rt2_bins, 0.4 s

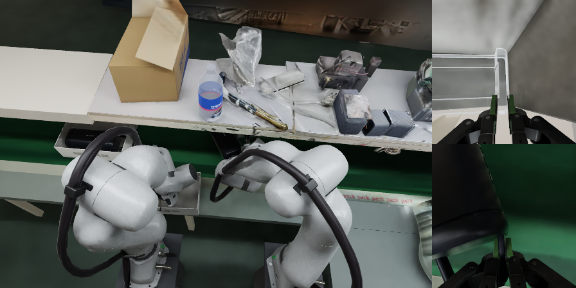R 452 -88 91, 48 9 -87, 19 -98 0, 11. L 178 392 97, -22 79 -57, -96 -28 -1, 18. Camera -182 6 1225, 52 4 -85, 9 -100 1

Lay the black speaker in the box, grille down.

0 128 128 130 128 127 128 254 129 128 128 128 127 128 164
